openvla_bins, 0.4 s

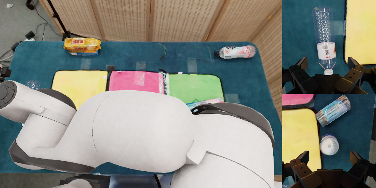R -303 121 697, 0 37 93, -6 93 -36, 85. L -529 26 771, 1 32 95, 100 3 -2, 85. Camera 849, 0 -36 -93

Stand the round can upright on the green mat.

128 128 128 128 128 128 255 128 128 128 128 128 128 255
